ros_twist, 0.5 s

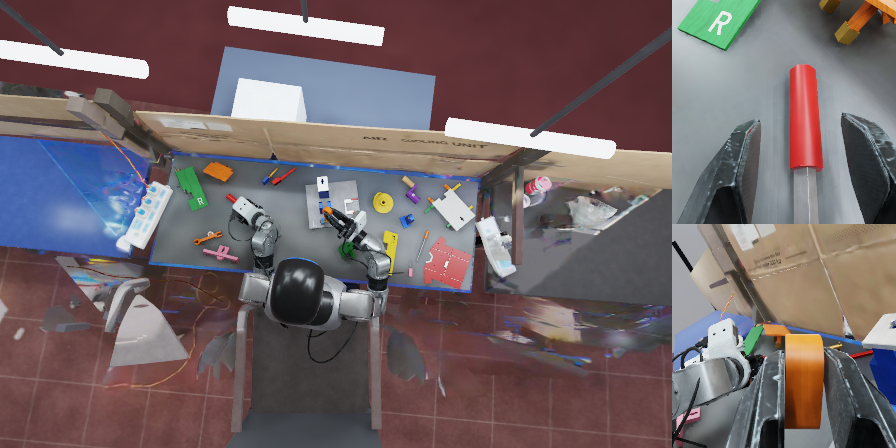R 254 -21 169, 51 86 6, 79 -43 -45, 17. L 255 293 37, 40 78 -48, 88 -48 -4, 39. Camera 55 -72 1270, 15 2 -99, 15 -99 0

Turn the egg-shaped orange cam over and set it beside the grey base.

right_twist: {linear: {x: -0.045, y: 0.040, z: -0.042}, angular: {x: -0.45, y: -0.17, z: 0.45}}
right_gripper: {position: 0.000}
left_twist: {linear: {x: -0.001, y: -0.001, z: -0.002}, angular: {x: 0.00, y: 0.00, z: 0.00}}
left_gripper: {position: 0.039}
